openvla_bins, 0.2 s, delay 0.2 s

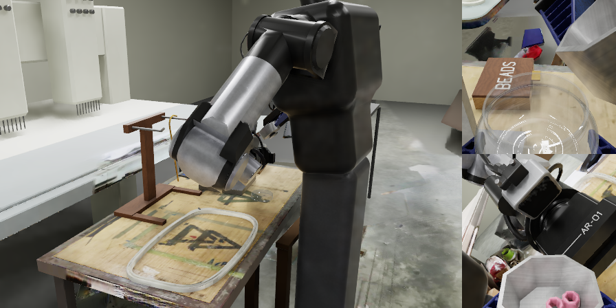R 115 -73 1219, -44 41 -80, -60 53 60, 58. L 78 3 1260, 25 -8 96, 97 8 -25, 72. Camera 497, 0 -95 -30

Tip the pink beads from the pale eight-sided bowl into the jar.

126 127 130 111 135 106 126 128 128 128 128 128 128 78
